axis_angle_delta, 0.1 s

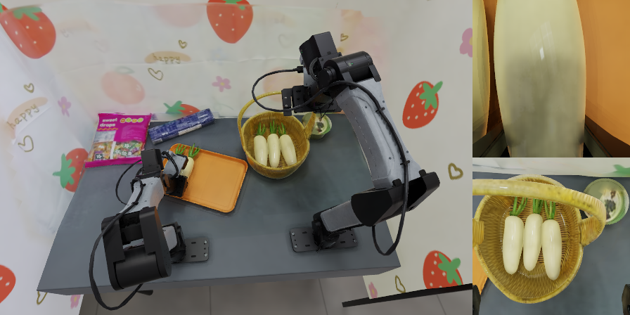R 281 -175 305, 48 0 -88, 0 -100 0, 98. L 228 223 22, 45 -19 -87, -37 -93 2, 42. Camera -200 43 841, 53 -3 -85, -9 -100 -2

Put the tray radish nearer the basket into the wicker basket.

left position: -0.2 0.1 0.5; rotation: 0.33 0.68 0.65 1.3; gripper: 0.0
